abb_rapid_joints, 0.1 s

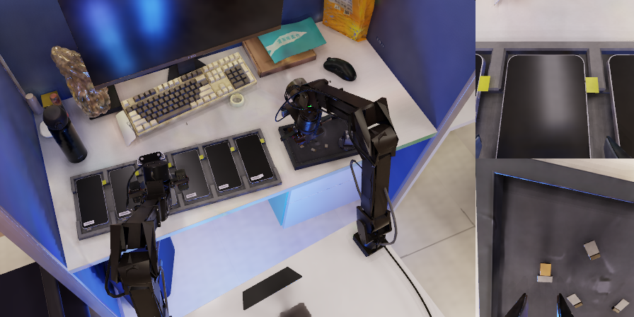R joints -3 107 76 -55 0 1, 349 -311 38, 1 0 -100, -3 -100 0, 21. L joints -22 105 57 6 -11 -7, 440 134 43, 70 -14 -70, -21 -98 -1, 86. Camera -226 225 1209, 45 -24 -86, -48 -88 -1
T_ROB_R: MoveAbsJ [-2.6,107.5,75.7,-55.0,0.2,0.6], vmax, fine, tool0;
T_ROB_R: g_MoveTo 21.3;
T_ROB_L: MoveAbsJ [-21.8,105.4,57.4,6.0,-11.3,-6.7], vmax, fine, tool0;
T_ROB_L: g_MoveTo 86.0;

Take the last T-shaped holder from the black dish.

T_ROB_R: MoveAbsJ [-2.6,108.3,74.2,-52.6,0.3,4.1], vmax, fine, tool0;
T_ROB_R: g_MoveTo 21.9;
T_ROB_L: g_MoveTo 86.4;
